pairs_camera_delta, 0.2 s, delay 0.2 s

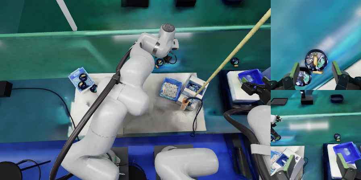R 539 -53 785, -3 -60 80, 100 -4 1, 91. L 179 -213 1212, 2 33 94, 77 60 -22, 73. Camera 1114, -2 -33 -95

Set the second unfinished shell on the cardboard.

R: grip=+1 | L: position x=+0 y=+10 z=+17 rotation rx=+0.2 ry=+0.1 rz=-0.2 grip=+1
